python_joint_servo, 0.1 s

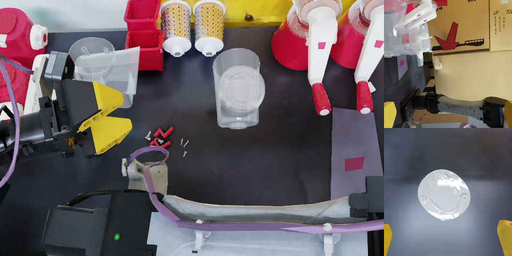R joints 84 114 88 -61 13 81, 77 68 79, 22 2 -97, 5 -100 -1, 92. L joints -18 54 14 39 55 -85, 205 103 228, 29 -96 -1, -7 -3 100, 92. Camera -14 4 726, 37 0 -93, 1 -100 0
right.servo_j([1.458, 1.997, 1.528, -1.060, 0.219, 1.412])
right.gripper.move(0.092)
left.servo_j([-0.308, 0.940, 0.242, 0.677, 0.964, -1.478])
left.gripper.move(0.092)

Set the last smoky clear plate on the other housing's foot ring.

right.servo_j([1.469, 2.011, 1.491, -1.018, 0.256, 1.431])
right.gripper.move(0.093)
left.gripper.move(0.093)
